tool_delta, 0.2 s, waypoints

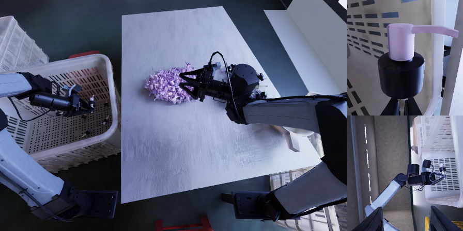R 34 373 334, -94 1 35, 1 100 -2, 45. L -384 555 319, 59 78 19, 77 -62 13, 7. Camera 572, 0 89 46, 100 0 0

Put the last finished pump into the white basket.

R500500500500500500501 L503418532519496502493
